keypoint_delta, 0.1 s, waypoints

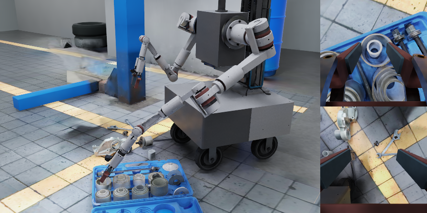R -174 620 2086, -26 96 -10, -32 1 95, 78. L -277 881 1392, -54 83 12, 22 0 98, 47. Camera 980, 0 34 94, 100 0 0

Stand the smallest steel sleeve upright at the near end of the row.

R500500500501501500501501499 L500512500500499496502500505
